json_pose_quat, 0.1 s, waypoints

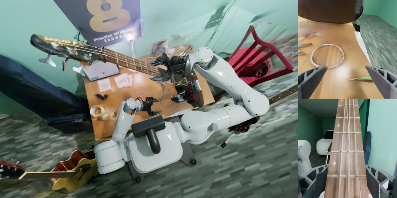R 302 -90 557, 6 100 -4, 100 -6 -1, 53. L 222 -128 58, -17 -81 -56, -98 13 11, 79. Camera 17 8 1245, 23 -7 -97, -31 -95 -1
{"right": {"position": [0.302, -0.090, 0.557], "rotation": [0.475, -0.529, -0.492, -0.503], "gripper": 0.053}, "left": {"position": [0.222, -0.128, 0.058], "rotation": [0.385, 0.601, -0.647, 0.270], "gripper": 0.079}}

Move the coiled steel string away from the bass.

{"right": {"position": [0.304, -0.092, 0.560], "rotation": [0.471, -0.529, -0.492, -0.505], "gripper": 0.012}, "left": {"position": [0.223, -0.155, 0.054], "rotation": [0.362, 0.576, -0.689, 0.249]}}
